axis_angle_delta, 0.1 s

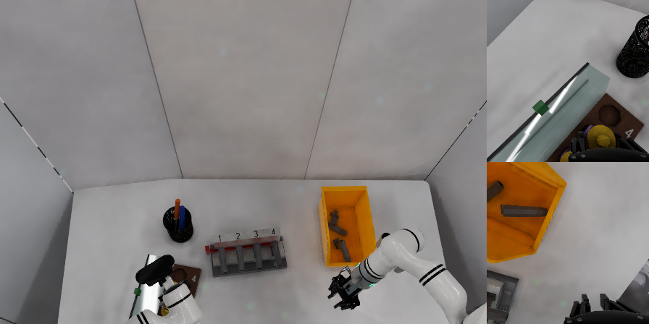R 306 -196 126, -16 30 -94, -89 -45 0, 24. L 359 243 63, 30 18 -94, 52 -86 0, 40. Camera 56 58 1359, 48 -2 -88, -3 -100 0

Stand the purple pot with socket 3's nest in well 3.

right position: 0.0 0.0 0.0; rotation: -0.74 -0.14 -0.66 0.1; gripper: 2.5
left position: -0.2 0.2 -0.8; rotation: 0.29 0.69 0.67 0.3; gripper: 0.0
